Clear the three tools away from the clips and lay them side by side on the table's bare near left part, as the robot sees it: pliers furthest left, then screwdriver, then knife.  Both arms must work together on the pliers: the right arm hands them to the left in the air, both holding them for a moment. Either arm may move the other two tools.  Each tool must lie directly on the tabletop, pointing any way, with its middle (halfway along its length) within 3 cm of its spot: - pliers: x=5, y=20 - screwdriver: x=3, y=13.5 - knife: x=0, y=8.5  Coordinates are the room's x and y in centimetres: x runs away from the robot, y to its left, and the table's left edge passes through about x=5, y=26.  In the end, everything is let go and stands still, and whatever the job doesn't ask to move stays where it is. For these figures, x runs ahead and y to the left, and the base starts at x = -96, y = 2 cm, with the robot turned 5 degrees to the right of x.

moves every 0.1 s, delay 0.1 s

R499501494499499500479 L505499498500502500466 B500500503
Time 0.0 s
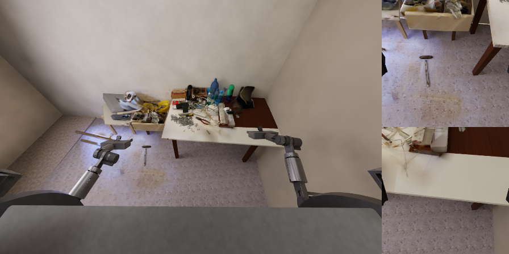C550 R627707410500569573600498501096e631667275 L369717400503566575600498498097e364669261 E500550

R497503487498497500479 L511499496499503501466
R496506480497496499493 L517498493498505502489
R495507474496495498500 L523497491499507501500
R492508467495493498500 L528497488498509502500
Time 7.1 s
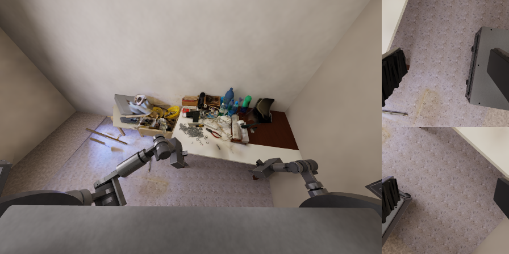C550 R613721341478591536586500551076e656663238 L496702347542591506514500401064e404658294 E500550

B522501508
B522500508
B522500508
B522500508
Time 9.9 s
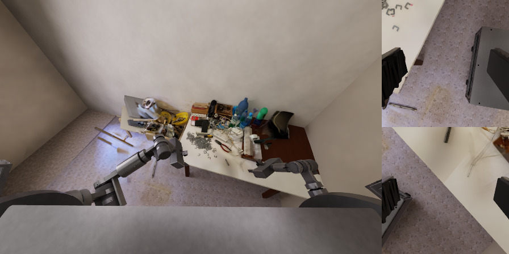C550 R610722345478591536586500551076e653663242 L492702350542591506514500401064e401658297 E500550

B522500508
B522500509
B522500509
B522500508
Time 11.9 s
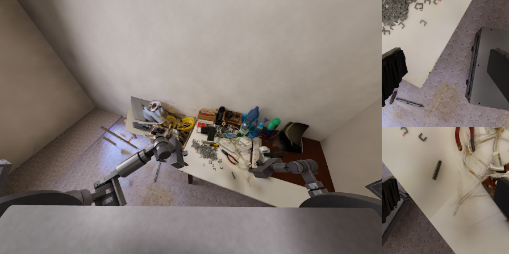C549 R608725347478591536585500552076e653666244 L491705351542591506515500401064e400661297 E500550

B522500508
B522500508
B522500508
B522500508
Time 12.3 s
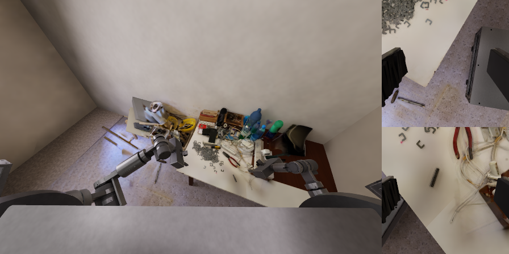C550 R610723340478591536586500551076e654664237 L493704345542591506514500401064e402660292 E500550

B522500508
B522500509
B522500509
B522500509
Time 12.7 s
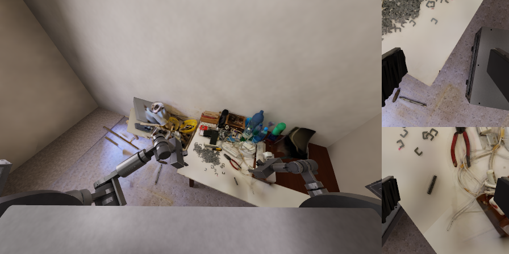C550 R613721345478591536586500552076e657662243 L496702350542591506515500401064e404658297 E500550

B523500508
B523499508
B523499508
B522499508
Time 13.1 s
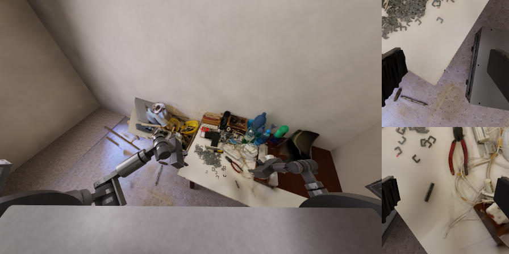C550 R618721341478591536586500551076e661662238 L500702347542591506514500401064e409658294 E500550

B522500508
B522500509
B522500509
B522500508
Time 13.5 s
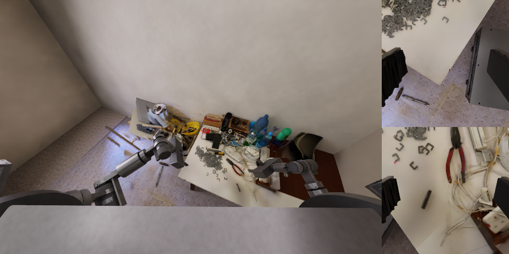C551 R613724339478591536586500552076e657665237 L496704344542591506515500401064e404660291 E500550

B522500509
B522500508
B522500508
B522500508
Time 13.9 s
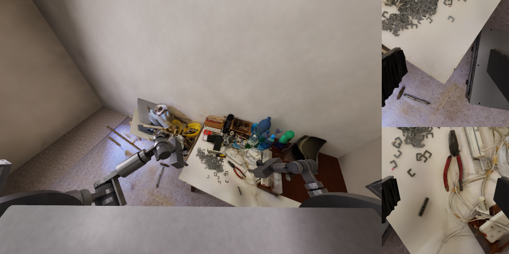C550 R610721342478591536586500552076e654662240 L493701347542591506515500401064e402657293 E500550

B522500508
B522500508
B517500507
B512500505
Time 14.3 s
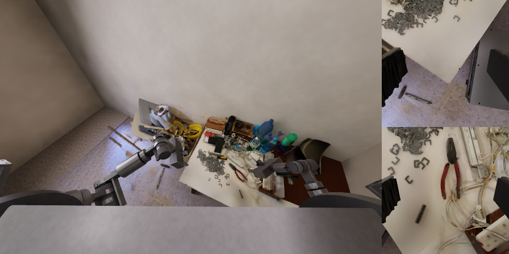C550 R611722342478591536585500552076e655663239 L494703346542591506515500401064e402659292 E500550

B508500503
hold
hold
hold
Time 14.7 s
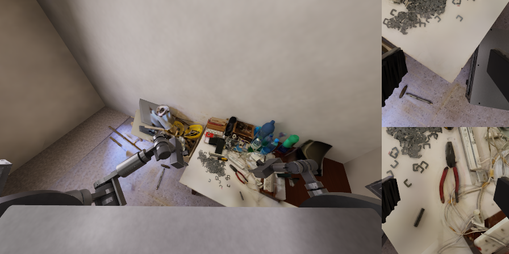C550 R611722342478591536586500551076e655664240 L494703348542591506515500401064e403659294 E500550

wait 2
R500507500e500507501 L500507500e500507500
R500514500e500514501 L500514500e500514500
R500518500e500518501 L500518500e500518500
R500518500e499518501 L500518500e500518500
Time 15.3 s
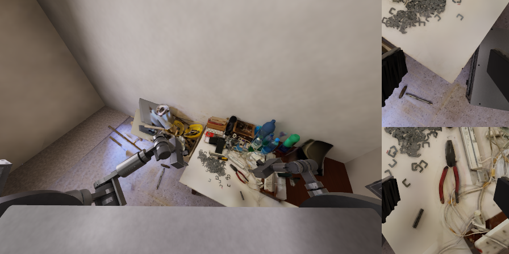C550 R610721341478591536585500552076e655662239 L493702346542591506515500401064e402658292 E500550

R500518500e499518501 L500517500e500517500
R500517500e500518501 L500517500e500517500
R500517500e500518501 L500518500e500517500
R501518500e500518501 L500518500e500517500
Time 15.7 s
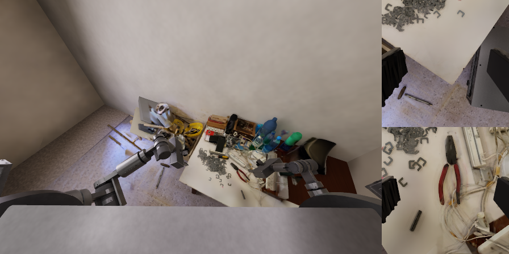C550 R605723342478591536586500551076e648664239 L488703348542591505514500401064e396659296 E500550

R500518500e500518501 L500518500e500517500
R500518500e499518501 L500518500e500517500
R500518500e499518501 L500518500e500517500
R500518501e500518501 L500518500e500518500
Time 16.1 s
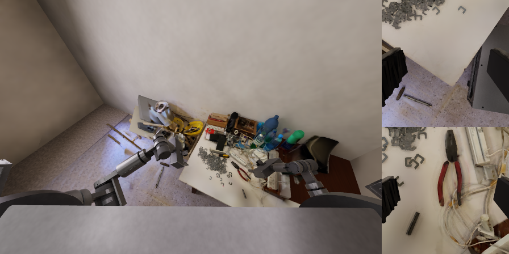C550 R610722341478591536586500551076e654664238 L493703346542591506514500401064e401659294 E500550

R500518500e500518501 L500518500e500518500
R500517500e500518500 L500517500e500518500
R500517500e500517501 L500517500e500517500
R500518500e500517500 L500518500e500517500
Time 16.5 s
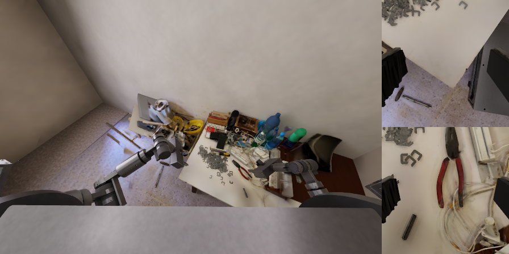C550 R609725339478591536586500551076e653666237 L492705345542591506515500401064e401661292 E500550

R500518500e499518500 L500518500e500518500
R500518500e499518501 L500518499e500518500
R500518500e500518501 L500518499e500518500
R500518500e500518501 L500518500e501517500
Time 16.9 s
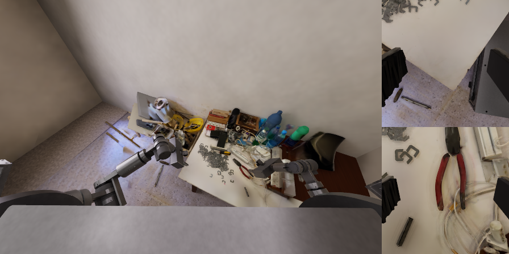C550 R609721342478591536586500551076e652662239 L492701348542591506514500401064e400658296 E500550

R500518500e500518501 L500518500e501517500
R500517500e500518501 L500518500e500517500
R500517500e499518501 L500518500e500517500
R500518500e499518500 L499517500e500517500
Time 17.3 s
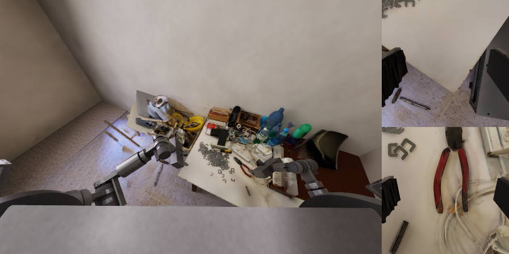C550 R610724337478591536586500551076e653665234 L492705342542591506514500401064e401661289 E500550

R500518500e500518501 L500517500e500517500
R500518500e500518501 L500518500e500517500
R500518500e500518501 L500518500e500518500
R500512500e500512501 L500512500e500512500
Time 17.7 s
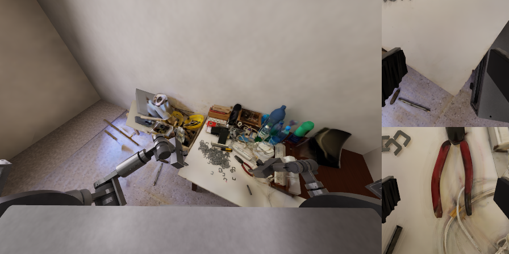C550 R611722343478591536586500552076e654662240 L493702348542591506515500401064e402658295 E500550

R500506500e500506500 L500506500e500505500
R500503500e500503501 L500503500e500503500
R500503500e500504501 L500503500e501504500
R500503500e500505501 L499503500e501505500
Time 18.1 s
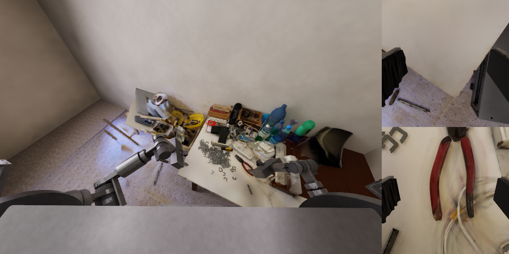C550 R614722344478591536585500552076e659663242 L497703348542591506516500401064e406658294 E500550

R500503500e500506501 L500503500e500506501
R500503500e500505501 L500504500e500504501
R500503500e500504501 L500503500e500503500
R500503500e500505501 L500503500e501504500
